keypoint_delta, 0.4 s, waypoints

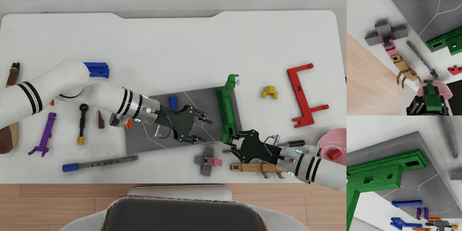R 142 724 92, -79 49 37, -33 17 -93, 14. L 61 655 109, 84 49 -21, 33 -18 93, 39. Camera 861, -2 98 22, 100 2 0

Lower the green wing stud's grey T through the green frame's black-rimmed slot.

R500500500495502487505498513 L545543490499502496502500505
